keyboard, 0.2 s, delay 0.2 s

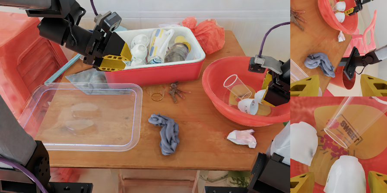R 340 449 471, -34 93 13, 39 2 92, 57. L -58 306 446, 88 46 -9, 38 -81 -45, 44. Camera 499, -2 69 72, 100 2 0

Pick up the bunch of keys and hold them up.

R> a14 r14 w1 i1 e5 L> x1
